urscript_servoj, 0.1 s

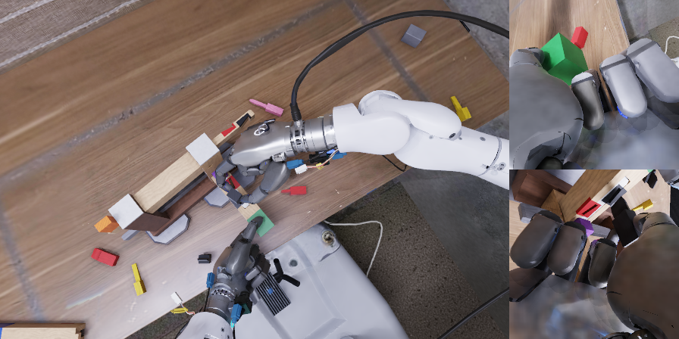R joints -29 -51 -43 -106 0 8 33, 473 -13 159, -36 67 -65, -93 -31 20, 21, tips -21 -149 233, -17 -174 233, -4 -138 138, 19 -142 130, 32 -145 124. L joints 54 46 33 -123 -105 35 47, 408 -25 95, 28 -96 -3, -7 1 -100, 38, tips -50 144 230, -49 191 231, -18 138 131, 4 142 127, 22 144 123. Camera 386 2 768, 18 -11 -98, -54 -84 0
servoj([-0.5123, -0.8972, -0.7505, -1.8526, -0.0029, 0.1402, 0.5842]) # right
rq_move(198) # right
set_thumb([-0.021, -0.149, 0.233]) # right
set_index([-0.017, -0.174, 0.233]) # right
set_middle([-0.004, -0.138, 0.138]) # right
set_ring([0.019, -0.142, 0.130]) # right
set_little([0.032, -0.145, 0.124]) # right
servoj([0.9464, 0.7965, 0.5716, -2.1496, -1.8400, 0.6136, 0.8159]) # left
rq_move(151) # left
set_thumb([-0.050, 0.144, 0.230]) # left
set_index([-0.049, 0.191, 0.231]) # left
set_middle([-0.018, 0.138, 0.131]) # left
set_ring([0.004, 0.142, 0.127]) # left
set_little([0.022, 0.144, 0.123]) # left

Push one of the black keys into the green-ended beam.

servoj([-0.5145, -0.8916, -0.7559, -1.8396, -0.0102, 0.1521, 0.5785]) # right
rq_move(255) # right
set_index([-0.018, -0.175, 0.233]) # right
rq_move(255) # left
set_thumb([-0.051, 0.143, 0.230]) # left
set_index([-0.049, 0.190, 0.231]) # left
set_little([0.022, 0.145, 0.123]) # left
